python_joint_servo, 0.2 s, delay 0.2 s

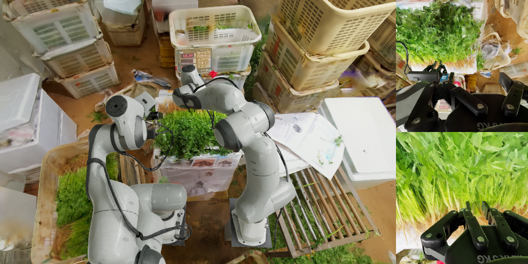R joints 28 28 1 -100 -1 128 29, 581 100 185, 0 -1 -100, -3 100 -1, 28. L joints 2 -63 10 -160 4 125 7, 348 280 441, 47 -2 -88, -1 100 -3, 88. Camera -183 29 1231, 50 2 -87, 2 -100 -2
right.servo_j([0.497, 0.493, 0.015, -1.742, -0.015, 2.231, 0.508])
right.gripper.move(0.028)
left.servo_j([0.038, -1.094, 0.168, -2.788, 0.066, 2.180, 0.124])
left.gripper.move(0.088)

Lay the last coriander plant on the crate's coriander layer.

right.servo_j([0.449, 0.334, 0.007, -1.813, -0.008, 2.139, 0.448])
